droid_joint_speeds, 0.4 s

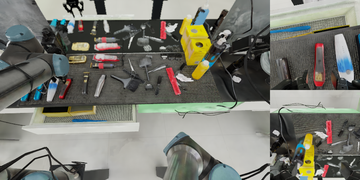R joints 44 -126 110 -96 -70 -42, 378 -375 421, 50 -1 -87, 1 100 -1, 88. L joints 84 -83 116 -123 -90 5, 488 388 103, 0 0 -100, 19 98 0, 52. Camera 62 -6 747, 48 -3 -87, -4 -100 1

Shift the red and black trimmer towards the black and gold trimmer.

[0.00, 0.00, 0.00, 0.00, 0.00, 0.00, 0.00, 0.01, 0.22, 0.14, -0.36, 0.00, 0.01, 0.41]
